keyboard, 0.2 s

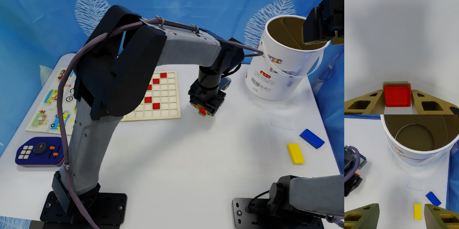R 289 253 344, 0 90 45, 100 1 -4, 44. L 95 535 377, 4 100 5, 80 0 -60, 23. Camera 554, -1 83 55, 100 1 0

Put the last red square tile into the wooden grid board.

L> r31 w4 i1 q3 l2 x3
